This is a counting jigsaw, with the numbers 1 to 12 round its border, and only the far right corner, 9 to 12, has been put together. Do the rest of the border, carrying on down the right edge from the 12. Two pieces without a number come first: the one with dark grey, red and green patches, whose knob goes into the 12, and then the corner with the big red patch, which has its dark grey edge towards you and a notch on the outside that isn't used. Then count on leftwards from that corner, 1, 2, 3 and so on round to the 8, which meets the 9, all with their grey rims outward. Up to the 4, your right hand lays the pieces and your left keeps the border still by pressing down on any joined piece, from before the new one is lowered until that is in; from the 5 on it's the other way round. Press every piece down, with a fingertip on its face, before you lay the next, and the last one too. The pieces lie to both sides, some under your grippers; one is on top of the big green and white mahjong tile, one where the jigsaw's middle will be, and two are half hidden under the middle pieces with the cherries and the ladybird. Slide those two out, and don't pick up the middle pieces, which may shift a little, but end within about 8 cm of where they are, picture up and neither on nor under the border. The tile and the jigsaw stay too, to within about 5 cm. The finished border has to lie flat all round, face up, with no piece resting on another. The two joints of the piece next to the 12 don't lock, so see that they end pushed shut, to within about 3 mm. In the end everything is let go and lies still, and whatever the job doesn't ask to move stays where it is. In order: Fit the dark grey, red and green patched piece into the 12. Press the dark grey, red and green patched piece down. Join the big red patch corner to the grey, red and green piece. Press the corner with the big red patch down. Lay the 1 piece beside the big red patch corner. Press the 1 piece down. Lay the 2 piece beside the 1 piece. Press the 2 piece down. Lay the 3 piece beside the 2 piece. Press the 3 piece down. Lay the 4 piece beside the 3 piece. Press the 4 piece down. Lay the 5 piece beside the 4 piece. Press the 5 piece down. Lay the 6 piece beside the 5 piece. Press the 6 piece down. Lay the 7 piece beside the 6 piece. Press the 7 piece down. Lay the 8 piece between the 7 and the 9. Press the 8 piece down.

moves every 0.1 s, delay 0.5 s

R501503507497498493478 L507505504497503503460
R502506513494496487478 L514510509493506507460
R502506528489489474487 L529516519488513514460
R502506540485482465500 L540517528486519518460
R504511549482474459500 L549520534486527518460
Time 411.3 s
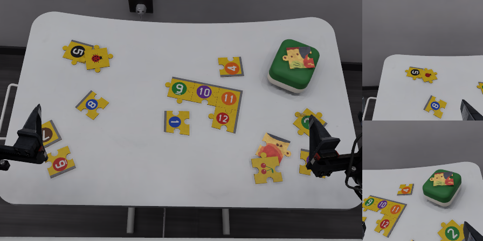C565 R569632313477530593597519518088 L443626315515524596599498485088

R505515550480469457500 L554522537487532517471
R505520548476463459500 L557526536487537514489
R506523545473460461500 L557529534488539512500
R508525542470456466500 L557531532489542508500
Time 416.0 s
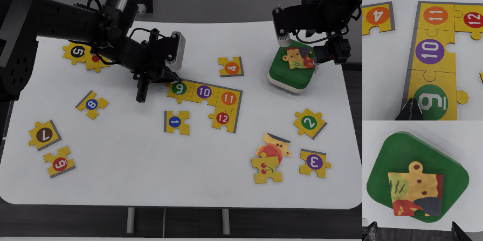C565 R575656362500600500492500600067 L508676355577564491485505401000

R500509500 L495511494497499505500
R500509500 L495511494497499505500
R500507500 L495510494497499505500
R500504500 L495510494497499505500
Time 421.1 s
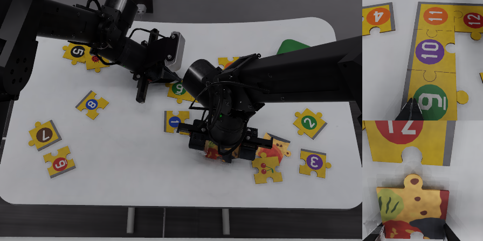C565 R528676312499600493598500480050 L508676355577563492485505401000

L494513493497499506500
L494513493497499506500
L494513493497499506500
L494513493497499506500
L494513493497499506500
L494513493497499506500
L494513493497499506500
R500501501 L494513493497499506500
R501503501 L494513493497499506500
R501503503 L494513493497499506500
R501501505 L494513493497499506500
R502501506 L494513493497499506500
R502501506 L494513493496499506500
R503501505 L494513493497499506500
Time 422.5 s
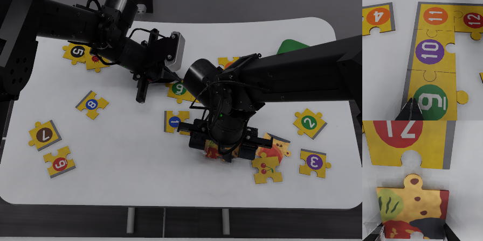C565 R528677313499600493598500479050 L508676355577563492485505401000

R503501505 L494513493497499506500
R504501505 L494513493497499506500
R505501506 L494513493497499506500
R504501504 L494513493497499506500
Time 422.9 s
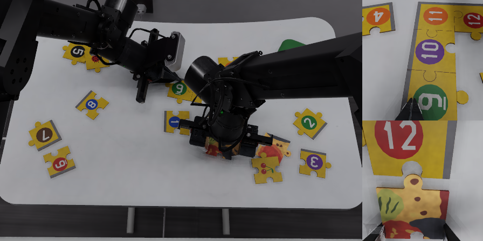C565 R528677314498600494598500479050 L508676355577563492485505401000

R503501502 L494513493497499506500
R503501501 L494513493497499506500
R503501501 L494513493497499506500
R503501501 L494513493497499506500
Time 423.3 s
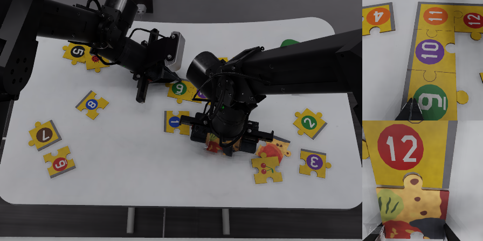C565 R529677316498600493598501479050 L508676355577563491485505401000

R502501501 L494513493497499506500
R502501501 L494513493497499506500
R502501501 L494513493497499506500
R502501501 L494513493497499506500
R502501501 L494513493497499506500
R502501501 L494513493497499506500
L494513493497499506500
L494513493497499506500
L494513493497499506500
R501499501500500499516 L494513493497499506500
R501499501500500499516 L494513493497499506500
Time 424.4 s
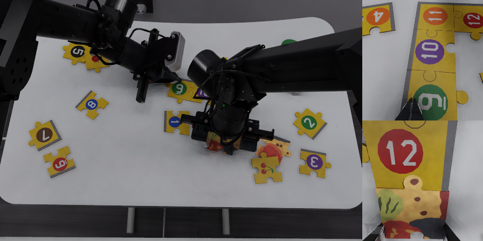C565 R529677317498600493598501479050 L508676355577563491485505401000

R500499499500500500511 L494513493497499506500
R497499499 L494513493497499506500
R497493499 L494513493497499506500
R497487499 L494513493497499506500
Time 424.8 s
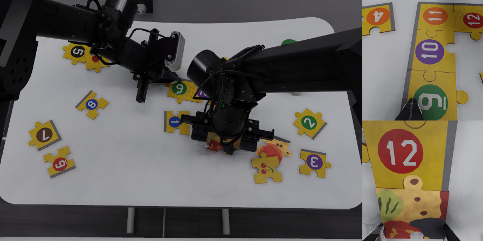C565 R529677317498600493598500480052 L508676355577563491485505401000

R498487502501500501500 L494513493497499506500
R495489504501500503500 L494513493497499506500
R495493508502501503500 L494513493497499506500
R494494510503501504500 L494513493497499506500
